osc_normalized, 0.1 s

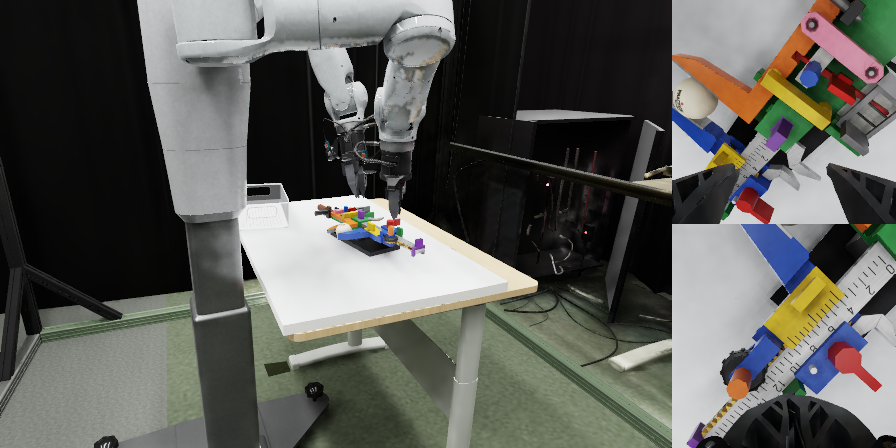R 406 -9 117, 4 7 -100, 58 81 8, 0. L 379 142 133, 3 -36 -93, 67 70 -25, 52. Camera -75 -883 422, 33 89 -32, 94 -35 0

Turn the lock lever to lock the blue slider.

[0.021, 0.059, -0.001, -0.036, -0.045, 0.202, 1.00, 0.000, 0.000, 0.000, 0.000, 0.000, 0.000, -0.33]
